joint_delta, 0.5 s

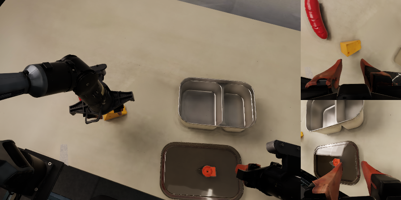R joints -17 69 -15 48 44 -64, 176 -237 71, 31 43 -85, 20 -90 -38, 46. L joints -27 85 -41 -7 43 -54, 212 157 72, 9 -11 -99, 49 -86 14, 46. Camera -9 -38 720, 41 14 -90, 32 -95 0

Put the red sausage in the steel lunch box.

R500499500498500500499 L652516460567569548499
